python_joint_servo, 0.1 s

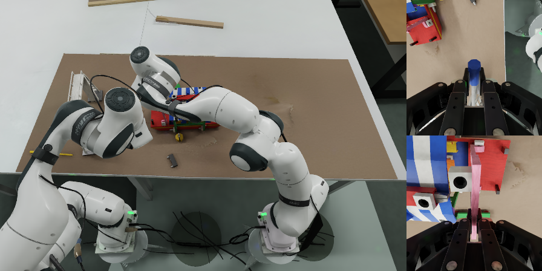R joints 48 37 5 -62 -17 105 -131, 511 184 194, 26 -3 -96, -11 99 -6, 9. L joints -21 -58 -18 -142 -2 91 71, 225 231 313, 21 13 -97, -96 19 -18, 16. Camera -189 -7 1126, 46 -1 -89, 0 -100 2
right.servo_j([0.830, 0.642, 0.085, -1.091, -0.291, 1.837, -2.287])
right.gripper.move(0.009)
left.servo_j([-0.359, -1.016, -0.308, -2.472, -0.028, 1.594, 1.239])
left.gripper.move(0.016)

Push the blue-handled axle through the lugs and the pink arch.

right.gripper.move(0.000)
left.servo_j([-0.462, -1.085, -0.380, -2.518, 0.018, 1.549, 1.347])
left.gripper.move(0.000)
